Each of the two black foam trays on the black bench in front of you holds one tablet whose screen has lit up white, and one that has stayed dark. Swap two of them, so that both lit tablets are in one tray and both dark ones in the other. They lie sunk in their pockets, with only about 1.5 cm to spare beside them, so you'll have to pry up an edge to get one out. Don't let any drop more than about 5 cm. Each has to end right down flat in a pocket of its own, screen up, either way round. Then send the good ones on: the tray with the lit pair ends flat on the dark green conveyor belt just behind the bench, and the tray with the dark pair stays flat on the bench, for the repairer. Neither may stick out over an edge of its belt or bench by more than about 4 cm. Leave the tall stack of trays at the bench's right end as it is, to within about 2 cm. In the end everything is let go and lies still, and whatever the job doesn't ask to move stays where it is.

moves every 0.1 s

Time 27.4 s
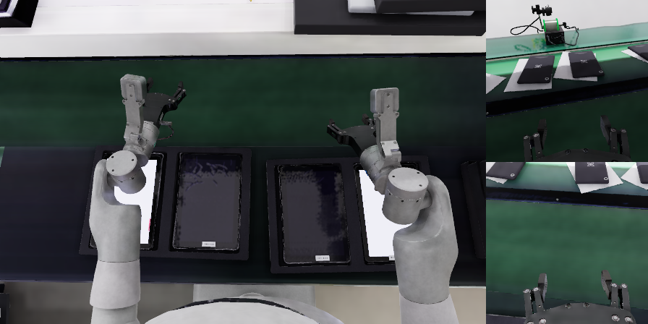C572 R555675330488557581599500514071e580667204 L447674357516526595599499484070e432670216

R501502496498502502460 L504501496497501498465
R502504493496504505460 L509502491493502496465
R503506488493507509460 L515502484489504493475
R503508484491510511460 L519502480487506490493
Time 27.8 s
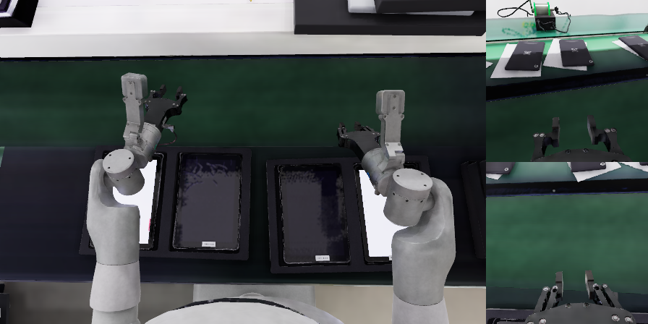C572 R556677327489562578599506509030e575668204 L450676353521535592598492481036e432671215

R503508483491511512471e494501497 L520502479486506490500
R504508483491510512486 L520502479485505490500
R508509483490510510500 L521501480485505490500
R506509483490510511500e497501498 L520500480486506490500e499499509
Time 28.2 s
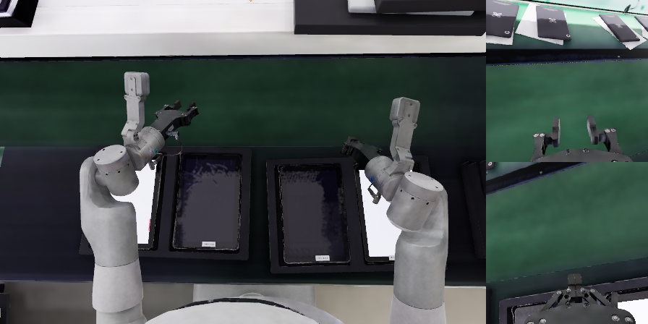C572 R557680320488570570597524492000e572669202 L459679343534550579593472478036e435671217

R505509484491510511500e493501498 L520501480486506490500e498499509
R506509484491510511500 L518503480485505491500
R504509483490510512500 L520502480485505490500
R504508483490510512500e498500497 L517504479485506492500
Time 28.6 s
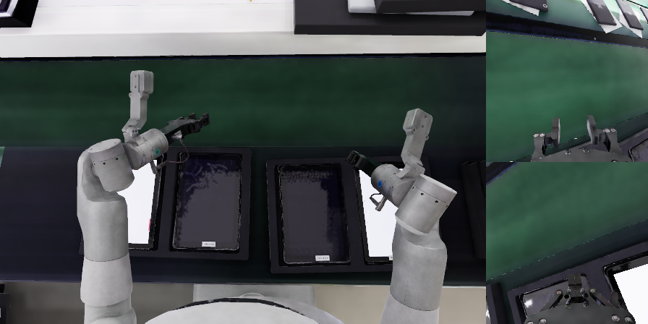C572 R558684312484578560588539472000e567670202 L469679334550559563584451479036e428669221

R504508484491511512500e529493492 L518507476484507492500e459486511
R509511482490510510500 L520508475483507492500e468487511
R508512481489509509500 L522509474482506493500
R509512481489509509500e549479488 L524508474483506494500
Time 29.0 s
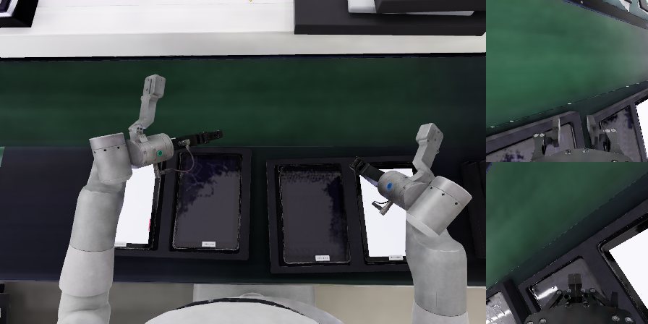C572 R559687305477582552574549454000e581665198 L478682323563566542576436486036e417665225

R509512481489509509500 L531507471483506495500e483490511
R508512481489510509500 L535509467483506497500e474485514
R507510484491509508500e521486489 L535513464484505502500
R507509485492507507500 L539513463486505505500
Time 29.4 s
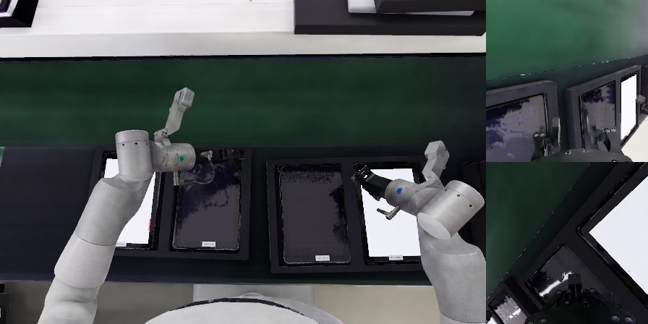C572 R561691298472585544560551439000e592659194 L492687309567572521574432497036e413662230

R506507489494505505500 L543510462490505509500e499492523
R504505493496504504500e518486494 L545509463492504512500e505492529
R502503496498502502500e524482496 L543510463495504517500
R504503496 L547508464496504518500
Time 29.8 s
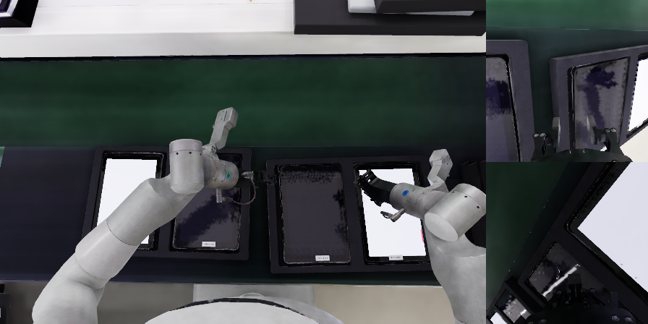C572 R562693296469586542554552434000e597655192 L510691294552585509585448502036e416658242

R501502498 L543505467497504515500e508461566
Re518484500 L531507476499504515500e513455565
Re523480501 L520506485500503512500
R503502498 L516503490501502508500
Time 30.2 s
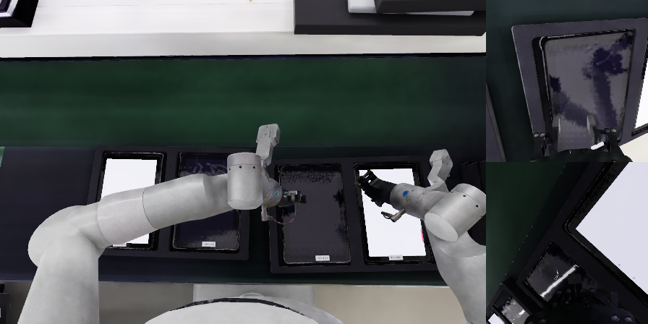C572 R562693296470586541555551434000e603650193 L522694284537593504593463500036e422646262

L507502495500500504500
Re509492500 L502500499
Re510491500
hold
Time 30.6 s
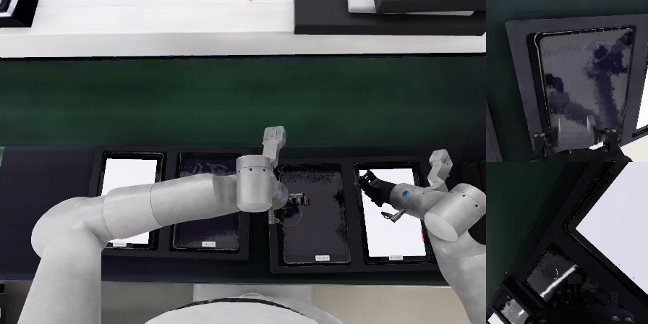C572 R562693296470586541555551434000e604649193 L523694284535594504594465500036e424644265

hold
hold
hold
hold
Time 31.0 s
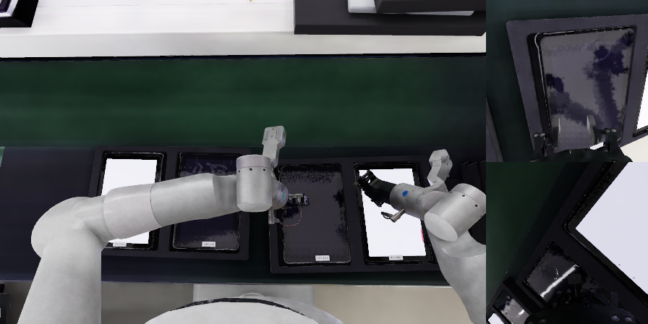C572 R562693296470586541555551434000e605649193 L523694284534594504594466500036e424643265

hold
hold
R500502500 L499503500
R499504500 L499506500500500502500
R499505500 L498507500
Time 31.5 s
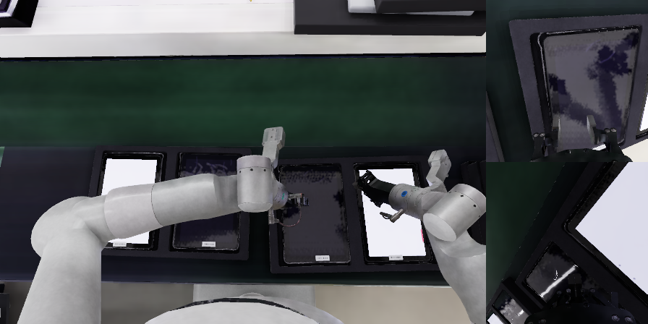C572 R562694296470586541555551434000e605648193 L523696283533594504594467500036e424643265

R498505500e509490501 L499506500500500502500
R498506500e511489501 L499507500500500502500e501491507
R500506499 L500506500e501490508
R500506499 L498505502501500502500
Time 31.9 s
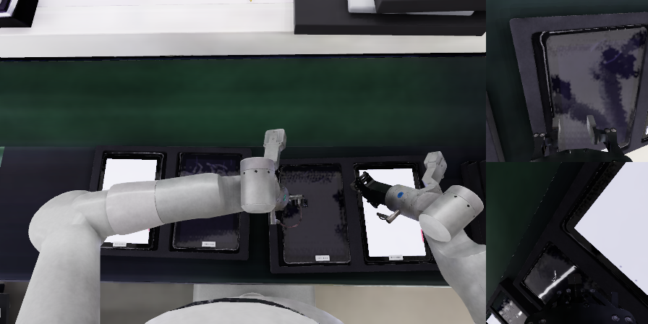C572 R561696296469586541555551434000e607646193 L522698283531595504595469500036e425641267

R499505500 L497506502500500503500
R499505501 L499506501
R498505501e503497501 L500506500500500502500
R498505501e503497501 L499507500
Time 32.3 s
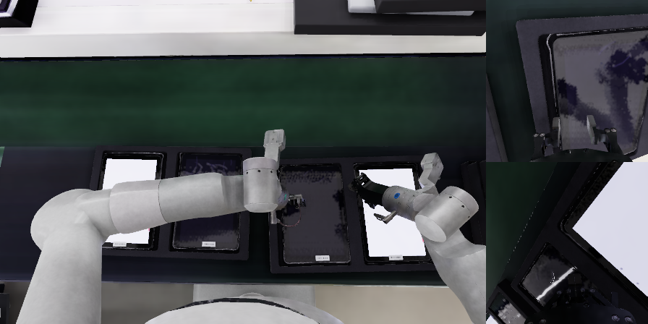C572 R560698296469586541554551434000e607646193 L521701284527596504596473501036e426641268

R500504501 L499506499500500502500e502494505
R500504501 L500504499e501494505
R500503501 L501503501
R500503501 L501503501
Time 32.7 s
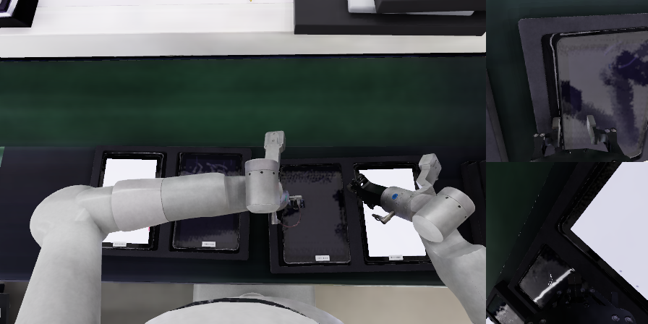C572 R560699296470586541555551434000e608645193 L521702284526597504597474501036e426640269

R500504501 L501504500
R500504501 L501504499
R500504501 L501504499
R500504501 L501504499
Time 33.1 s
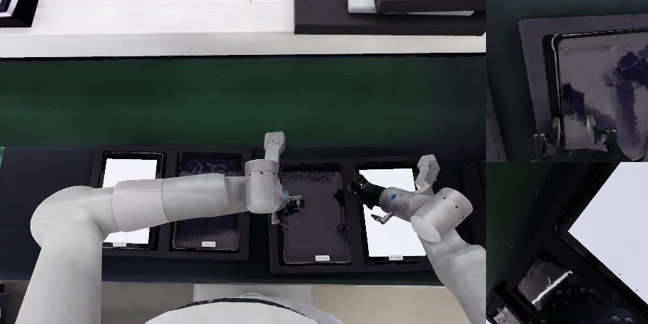C572 R560701296470586541555551433000e607646193 L521704284526597504597474501036e426640268

R500504501 L501504499
R500503501 L501504499
R500503501 L501504500
R500504501 L501505499
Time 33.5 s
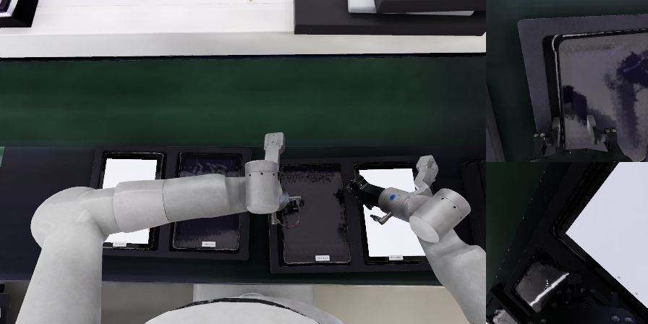C572 R560703296470586541555551433000e607646193 L521705284526597504597474501036e426640268

R500504501 L501505499
R500503501 L500505499
R500503501 L500504499
R500504501 L500505499
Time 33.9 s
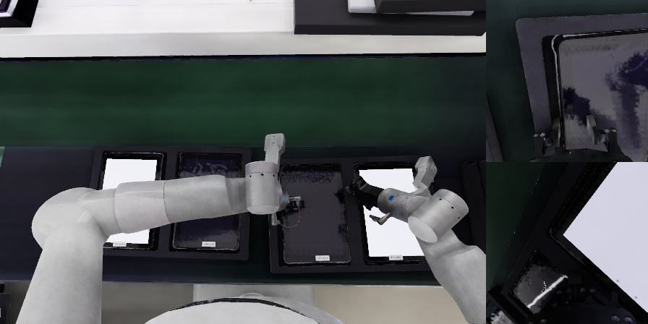C572 R560704296470586541555551433000e607646193 L521707284526596504597474501036e426641268

R500504501 L500505499
R500504501 L500506499
R500500500 L500500500
R500500500 L500500500
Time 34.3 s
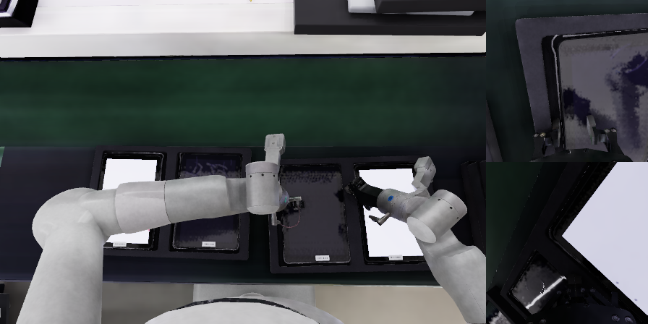C572 R560705296470586541555551434000e607646193 L521707284526596504597474501036e426641268

R500499500 L500500500
hold
R499501498
R496504495
R496505494
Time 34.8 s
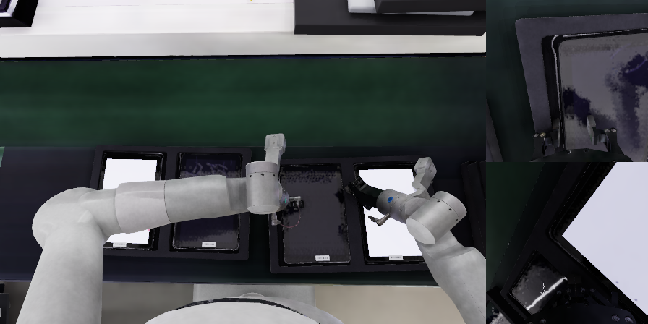C572 R560705296470586542555551434000e606646192 L521707284526596504597474501036e426641268

R495505494
R496505494
R495505494
R495505494
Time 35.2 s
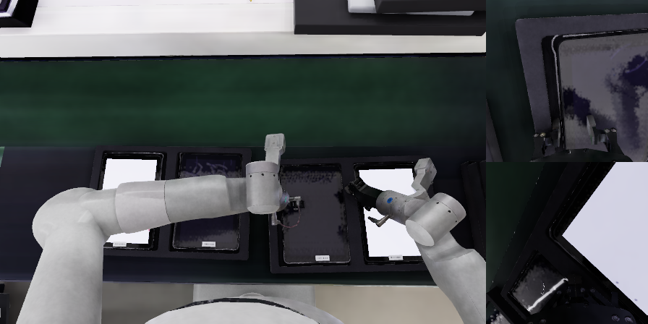C572 R560705296471585543555552434000e606646192 L521707284526597504597474501036e427641268

R495505493
R495506493
R495506493
R495506493
R495506493
R495506493
R495506493
R495506493
R495506493
R495506493 L502500499500503500500
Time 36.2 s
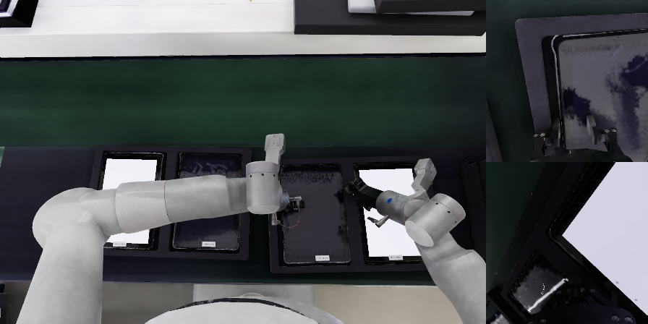C572 R560705296471585543555552434000e606646192 L521707284526597504597474501036e427641268

R495506493 L504501498500507500500
R495506493 L508500498500506499500
R495506493 L511498498500503498500
R495506492 L513495497501501497500
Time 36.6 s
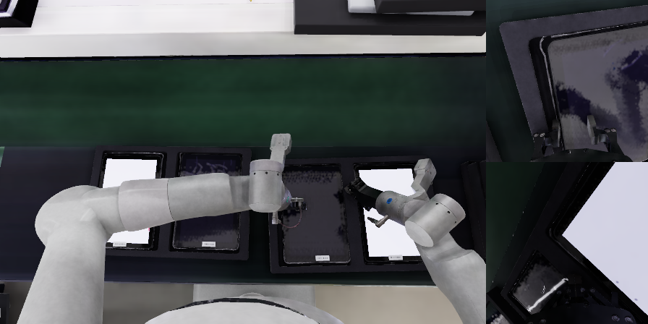C572 R560705296471585543555552434000e606646191 L523707284525597503597475494036e428640269

R495506492 L513492496501501497500
R495506492 L514489495501502496500
R495506493 L516486495501503495500
R495506493 L516484494502503494500
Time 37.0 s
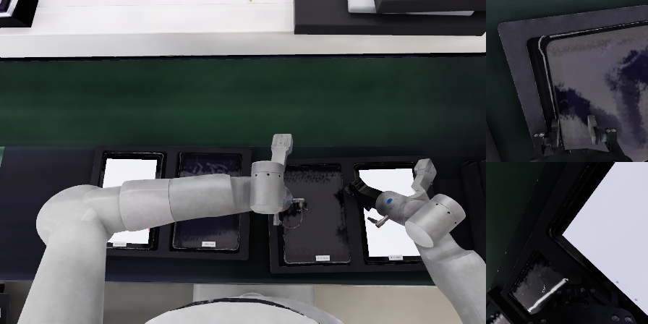C572 R560705296471585544555552434000e606646191 L523706284525597504597475493038e428640269

R495506493 L517483494504503493500
R495506493 L517484494505503492500
R495506493 L517486494505504491507
R495506493 L516487494506504491500
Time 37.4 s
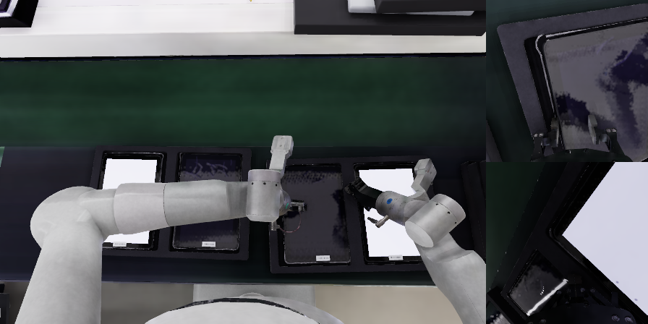C572 R560705296471585544555552434000e606646191 L523705284528595510596473489039e426640268

R495506493 L516487493506504491500
R495506493 L517486493506504492500
R495506493 L517486493506504492500
R495506493 L517486493506504491500
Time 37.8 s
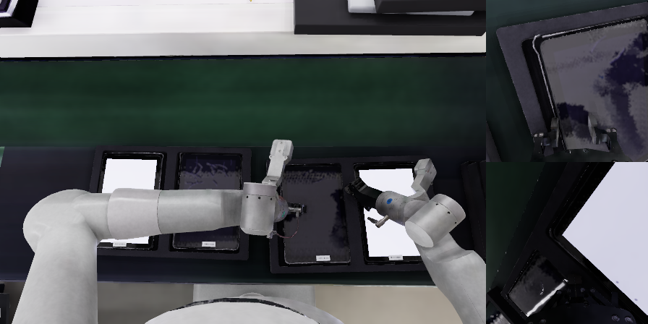C572 R560705296471585544555552434000e606646191 L523704283532593518594471484039e423640267

R495506493 L517486493506504491500e495493503
R495506493 L517485493506504491500e496491505
R495506493 L517485493506505491500
R495506493 L517485492506505491500
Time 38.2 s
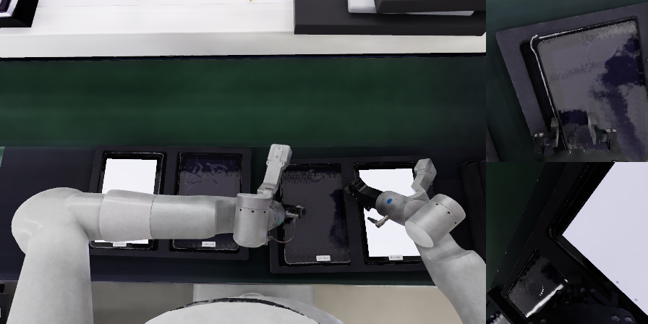C572 R560705296471585544555552434000e606646191 L523704283536590524593468480039e420638267

R495506493 L517485492506505491500
R495506494 L517485492506505491500
R495505494 L517485492506504491500e498495503
R495506493 L517485492506504491500e499495503
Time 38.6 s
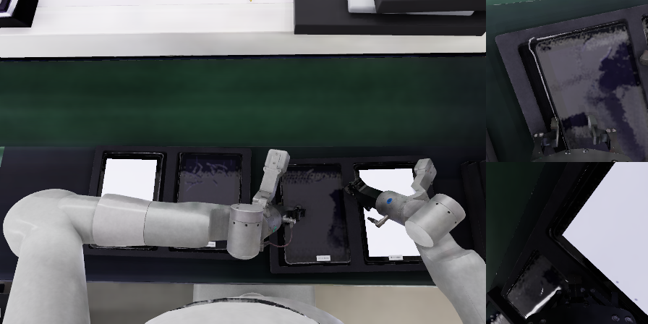C572 R560705296471585543555552434000e606646191 L523703283540586531591466475039e418638266

R495506493 L517484492507506492500
R495506493 L517484492507505492500
R495506493 L517484492506504492500
R495506493 L517485492506504492500
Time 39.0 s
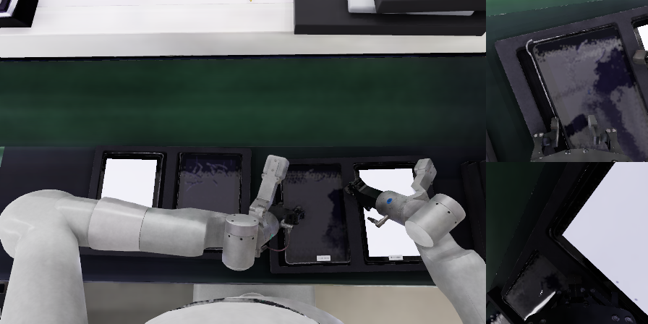C572 R560705296471585543555552434000e606646191 L523703283543582538589467470039e416638266

R495507493 L517485492507505492500
R495507492 L517485492507505492500
R495507492 L517485491507504492500
R495507492 L517485491507504492500
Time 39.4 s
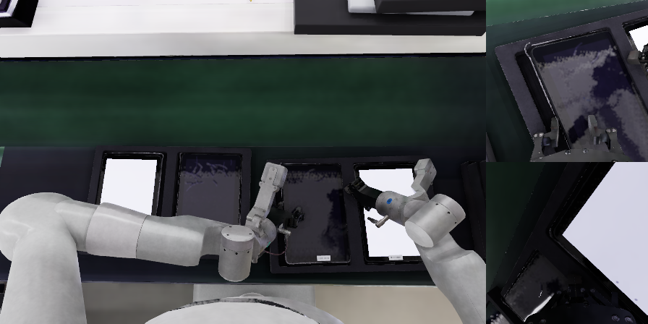C572 R560705296471585544555552434000e606646191 L523702283546576545588467465039e415638265

R495506492 L517485491506504492500
R495506493 L517485491506505492500
R495506493 L516485491506505492500
R495506493 L516484492503503491500
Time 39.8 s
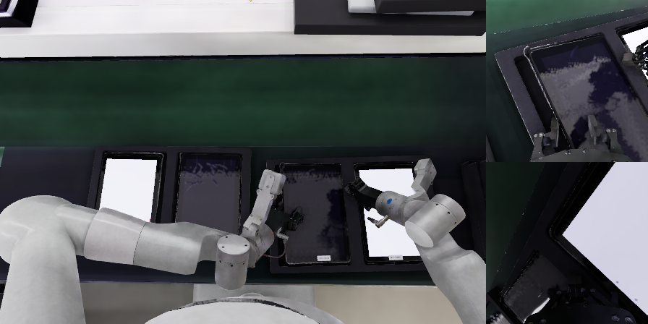C572 R560705296471585544555552435000e606646191 L523702283549571550586467462039e414639263

R495507493 L516484492500502489500
R495506493 L515485492500502488500
R495506493 L515484492500502488500
R495506493 L514484492500502488500
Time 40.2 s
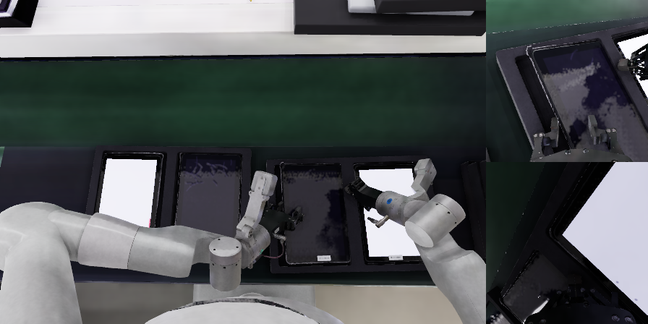C572 R560705296471585544555552435000e606646191 L523701283555566552584459464039e410640261

R495506493 L514484493500502488500
R495506493 L513484493499502488500
R495506493 L513484493498501487500
R495506493 L511482494494500485500
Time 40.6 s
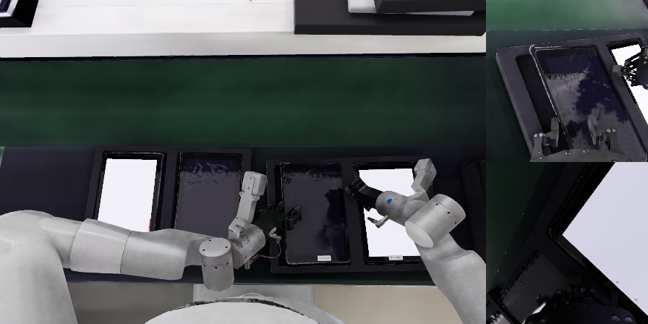C572 R560705296471585544555552434000e606646191 L523700283561561551579448468039e406640257

R495506493 L509481495491500484500
R495506493 L508480496490500484500
R495506493 L507481497489499485500
R495506493 L507481497488498488500
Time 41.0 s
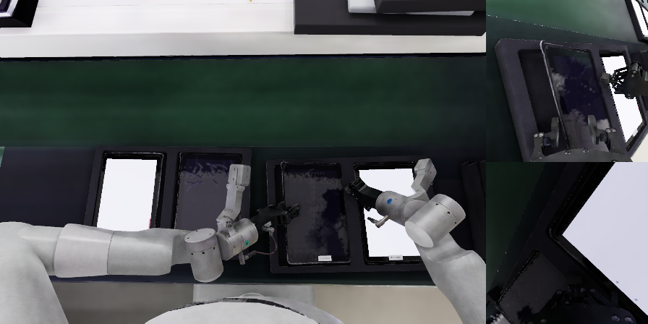C572 R560705296471585544555552434000e606646191 L522696283569557544570431481038e400639253

R495506493 L508481498488497490500
R495506493 L508482499487497491500e495503492
R495506493 L507483499487497491500e496504491
R495506493 L508481500487497489500
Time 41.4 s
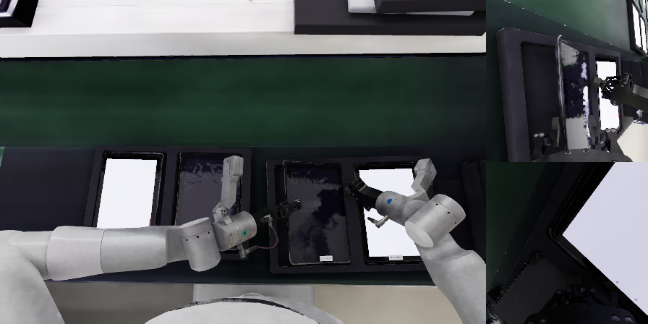C572 R560705296471585544555552434000e606646191 L524692283573558537562422499037e398639250

R495506493 L507481500488497488500
R495506493 L509488502492504492500
R495506493 L510496502496510496500
R495506493 L508497505499508498500
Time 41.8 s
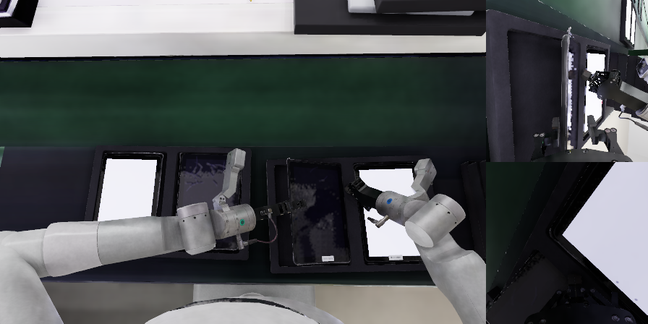C572 R560705296471585544555552434000e606646191 L526690283580555525556417505037e398639250

R495506493 L508496505500507498500
R495506493 L509497503500508498500e505504502
R495506493 L509497503500508498500e507506502
R495506493 L509498503500508498500
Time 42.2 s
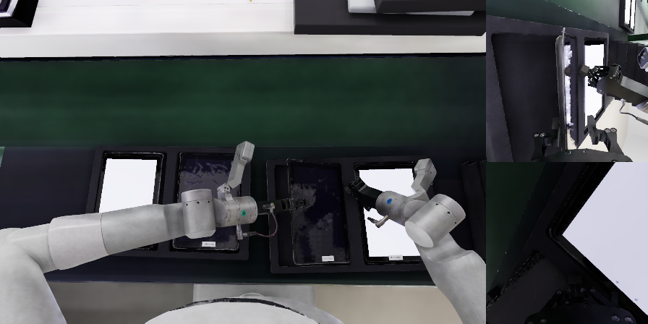C572 R560705296471585544555552434000e606646191 L529692283582555515555417499037e399639252

R495506493 L507497503500506499500
R495506493 L505495503
R495506493 L503495502
R495506493 L503495502
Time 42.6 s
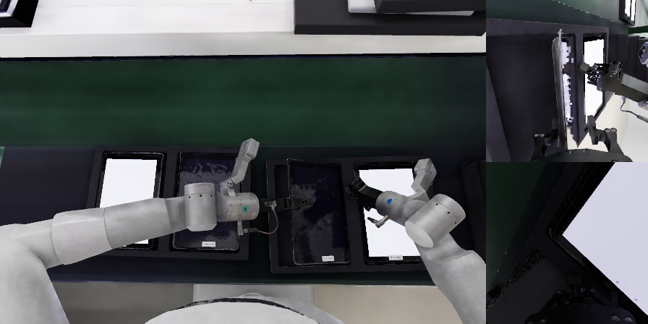C572 R560705296471585544555552434000e606646191 L530692283583555512555417498036e400639253

R495506493 L503495502
R495506493 L503495502
R495506493 L502496501
R495506493 L501497501
R495506493 L501498501
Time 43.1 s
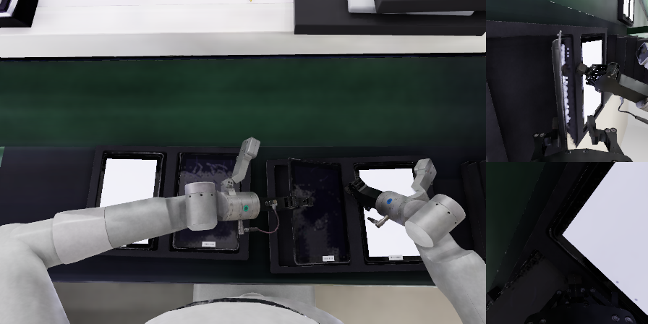C572 R560705296471585544555552434000e606646191 L530691284583554512555416497036e401639253

R495506493
R495506494
R495506494
R495506493
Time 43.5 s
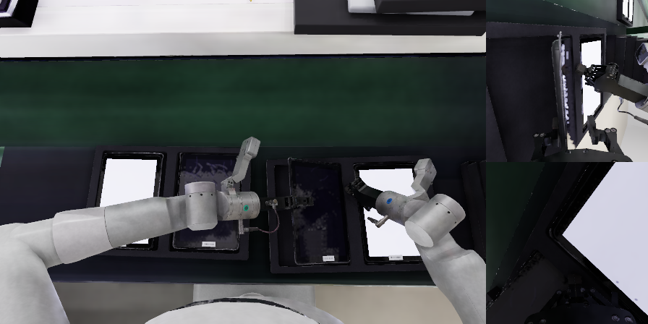C572 R560705296471585543555552434000e606646192 L530691284583554512555416497036e401639253

R495506493
R495506493
R497503496 L500500500500500500490
R498499498
R500494499 L500500500500500500466
R503489501 L499500499500500500471
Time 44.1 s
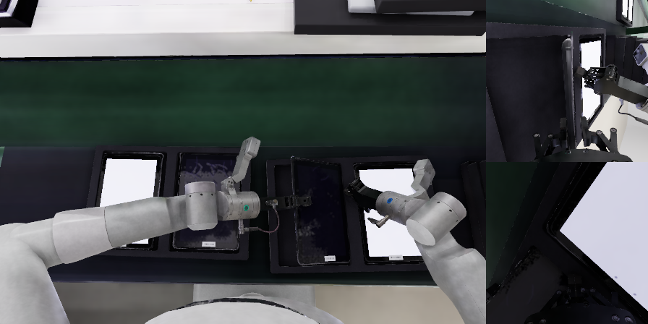C572 R559704295469586540554551433000e607646192 L530690284583554512554416497013e401639253

R509486503 L499500499500500500483e500506494
R512488503 L499500499500500500492e500507493
R510494502 L490492500500499499492
R504498501 L480484500501498498492
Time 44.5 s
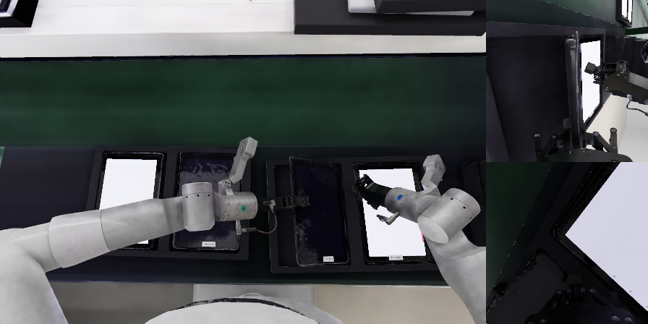C572 R562700296469586541554551434000e608644192 L528689284584553513554416498009e398639250

L468481506504492494492
L462484510505488490492
L462493514501485491492e474494461
L467496517497483493492e483498468
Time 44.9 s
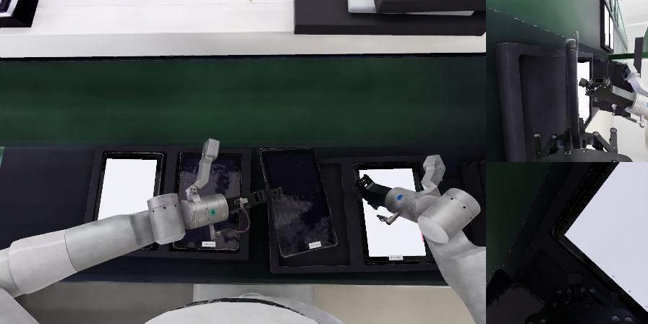C572 R562700296469586541555551434000e608644192 L514684289585543530544410504009e388635239

L473496519495483494492
L476497519494483495492
L477497520494483495492
L477496520495484495492
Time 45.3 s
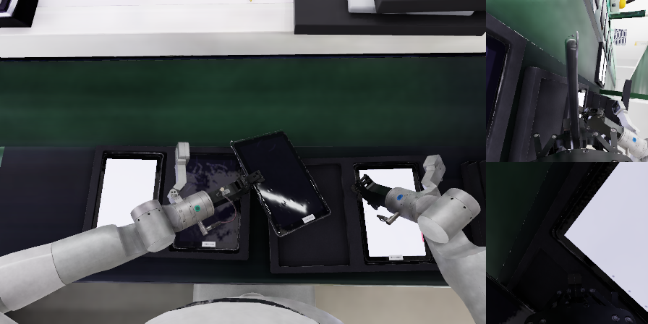C572 R562700296470586541555551434000e608644192 L503683298578541548534409522009e384634232

R497498500501498500500 L477496520495484495492e497505482
R493497500502496500500 L477496520494484495492e499508480
R487494501505492501500 L477497520494483494492
R482492501506490502500 L477497520494483494492
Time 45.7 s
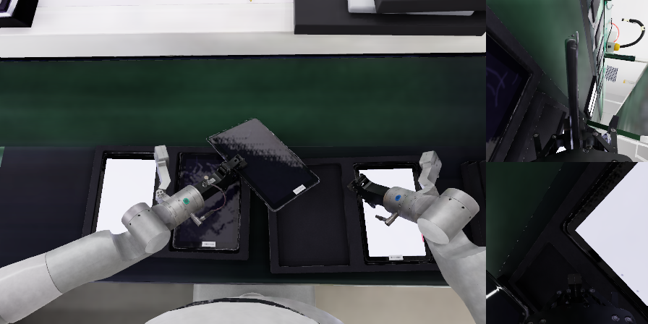C572 R559698296466584543559555441000e608644192 L493683307567540562520409537009e384636226

R481492500506490501500 L477496520494484495492
R481492499506489501500e495505499 L478495520495484495492e506514483
R480492499506489502500e494506499 L479496517497483498492e510521481
R480491502506490502500 L481498513497482500492
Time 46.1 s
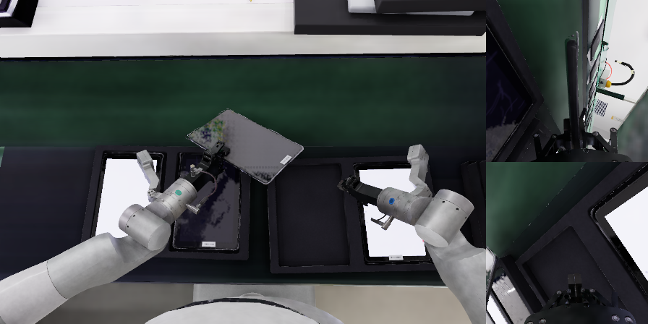C572 R552695296458580543566560455000e608645192 L483683315551543574506412547009e386641222

R480490502506490502500 L485499508498483504492
R480490501506489502500 L487497507499484506492e520525493
R481491501506489501500 L490498505499485506492e523528495
R481491501506490501500 L489499504500484506492
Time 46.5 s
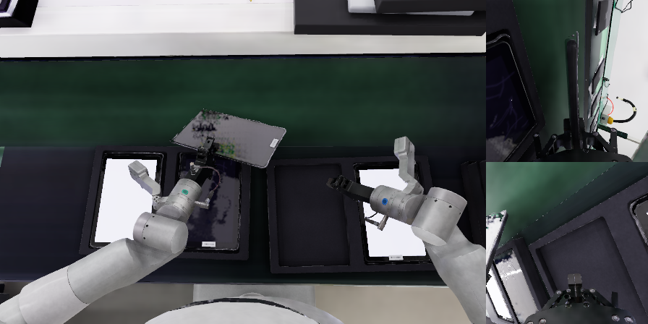C572 R544692297450575543571564470000e608645194 L477684318527549583503414550009e393649221

R480491501507490502500 L489500503500484508492
R480491501507489502500 L491500503500485508492
R480491501506489502500 L491505505500485509492e527519513
R481491502506490502500 L490511504500485509492e530521508
